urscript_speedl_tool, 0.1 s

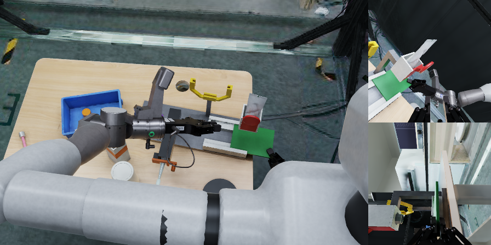R 265 1082 507, -40 0 92, -1 100 -1, 5. L 77 859 475, 94 29 16, 32 -67 -67, 21. Camera 1115, 0 87 49, 100 0 0

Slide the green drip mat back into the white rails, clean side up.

speedl(in_tool([-0.020, -0.003, 0.015, 0.00, 0.00, 0.00]), a=5) # right
rq_move(255) # right
speedl(in_tool([0.000, 0.000, 0.000, 0.00, 0.00, 0.00]), a=5) # left
rq_move(177) # left
